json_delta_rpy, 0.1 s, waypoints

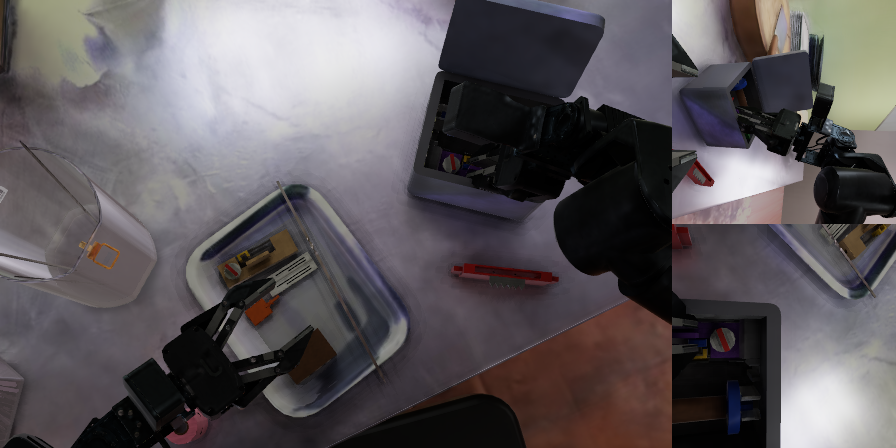R 396 -201 98, 19 32 -93, 87 -49 1, 13. L 290 55 192, 40 -90 -18, -91 -41 0, 53. Camera 206 25 1006, 19 -5 -98, -26 -97 0

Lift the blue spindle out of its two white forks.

{"right": {"position": {"x": -0.5, "y": 0.9, "z": 21.7}, "rotation": {"roll": 0.0, "pitch": 0.2, "yaw": 0.1}}, "left": {"position": {"x": -0.1, "y": 0.4, "z": -1.0}, "rotation": {"roll": -0.2, "pitch": 0.0, "yaw": 0.1}, "grip": 0.51}}
